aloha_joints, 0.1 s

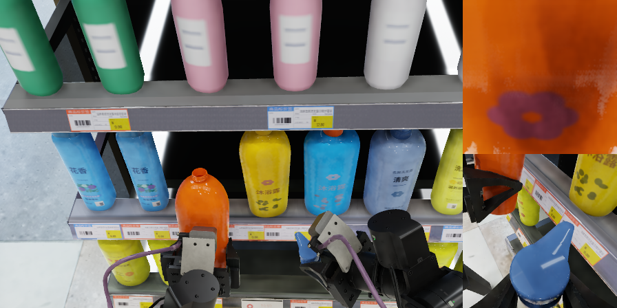R joints 34 48 64 -48 -20 -15, 181 -36 332, 46 73 -51, 85 -52 4, 32. L joints -52 31 38 -26 -49 -12, 225 150 304, 98 -2 -21, -2 -100 -4, 79. Camera -246 5 1077, 66 11 -74, 7 -99 -8
[-0.906, 0.536, 0.669, -0.460, -0.863, -0.214, 0.88, 0.600, 0.840, 1.116, -0.844, -0.341, -0.254, 0.35]

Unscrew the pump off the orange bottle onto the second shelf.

[-0.679, 0.719, 0.948, -0.600, -0.658, -0.241, 0.44, 0.731, 0.767, 0.812, -0.582, -0.082, -0.158, 0.00]
